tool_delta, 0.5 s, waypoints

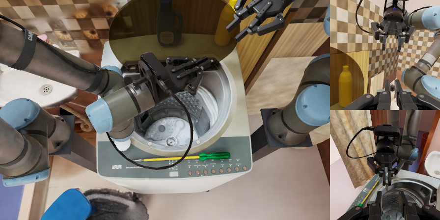R 166 425 397, -71 57 -41, -50 0 87, 32. L 96 487 350, 85 3 52, 52 -11 -85, 11. Camera 824, -2 92 40, 100 2 0

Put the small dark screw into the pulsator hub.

R500500500500500500501 L336489575524454450490
